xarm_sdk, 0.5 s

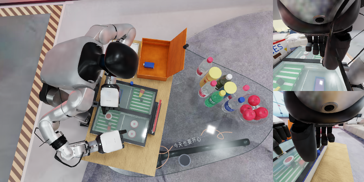R 125 -232 278, 2 25 -97, 88 45 13, 34, tips 6 88 208, -10 171 200, -14 78 131, -32 79 122, -52 87 116. L 59 -89 268, -33 -4 -94, 5 100 -6, 17, tips -58 -101 196, -70 -162 185, -50 -79 119, -66 -79 108, -83 -83 96. Camera 234 -315 1457, -4 27 -96, 99 16 0
right.set_servo_cartesian([124.6, -232.0, 277.8, 172.2, -12.4, 118.8])
right.set_gripper_position(271)
right.move_thumb(6.2, 88.0, 207.8)
right.move_index(-9.9, 171.1, 199.5)
right.move_middle(-14.3, 78.3, 130.8)
right.move_ring(-31.7, 79.5, 121.8)
right.move_little(-51.6, 87.2, 115.5)
left.set_servo_cartesian([59.2, -89.0, 267.6, -176.1, -18.8, 175.6])
left.set_gripper_position(137)
left.move_thumb(-57.9, -101.5, 195.9)
left.move_index(-69.7, -161.8, 185.2)
left.move_middle(-49.7, -79.2, 119.1)
left.move_ring(-65.6, -78.5, 108.1)
left.move_little(-83.3, -83.5, 95.8)

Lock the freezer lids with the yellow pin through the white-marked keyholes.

right.set_servo_cartesian([124.6, -232.0, 277.7, 172.3, -12.4, 118.9])
right.set_gripper_position(297)
right.move_thumb(6.1, 88.5, 208.0)
right.move_little(-51.5, 87.2, 115.2)
left.set_servo_cartesian([58.7, -88.7, 263.1, -176.4, -18.9, 176.0])
left.set_gripper_position(0)
left.move_thumb(-57.8, -100.9, 195.9)
left.move_index(-69.6, -161.0, 185.1)
left.move_middle(-49.6, -79.1, 118.9)
left.move_ring(-65.6, -78.5, 108.0)
left.move_little(-83.2, -83.5, 95.8)
